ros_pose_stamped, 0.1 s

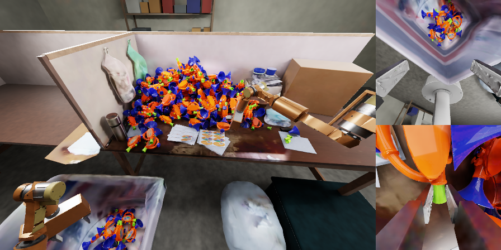R 1024 -292 56, 28 -4 -96, 88 -38 27, 14. L 515 458 -59, -12 1 -99, 65 -75 -9, 84. Base. Camera 401 -1 601, 76 0 -65, 0 -100 0
right_pose: {position: {x: 1.0239, y: -0.2925, z: 0.0565}, orientation: {x: 0.825, y: 0.547, z: 0.105, w: 0.095}}
right_gripper: {position: 0.0144}
left_pose: {position: {x: 0.5151, y: 0.4584, z: -0.0588}, orientation: {x: -0.934, y: -0.352, z: 0.056, w: 0.027}}
left_gripper: {position: 0.0837}
base: {forward: 0.0000, left: 0.0000, turn_left: 0.000}

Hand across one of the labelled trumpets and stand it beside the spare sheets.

right_pose: {position: {x: 1.0142, y: -0.2888, z: 0.0608}, orientation: {x: 0.825, y: 0.548, z: 0.097, w: 0.099}}
right_gripper: {position: 0.0000}
left_pose: {position: {x: 0.5151, y: 0.4584, z: -0.0586}, orientation: {x: -0.934, y: -0.352, z: 0.056, w: 0.027}}
base: {forward: 0.0000, left: -0.0001, turn_left: 0.000}
